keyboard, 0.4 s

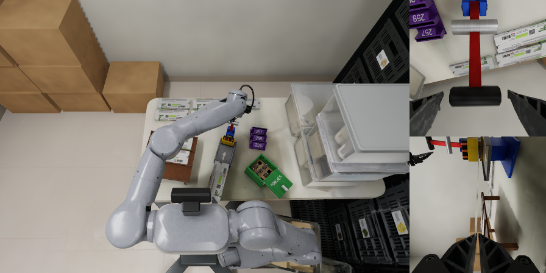R 47 1104 253, -28 4 96, -2 100 -5, 1. L 165 910 668, 18 82 54, -95 1 31, 74. Camera 1212, 0 88 48, 100 -1 0

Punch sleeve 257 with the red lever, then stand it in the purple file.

R> x1 L> d1 f4 w2
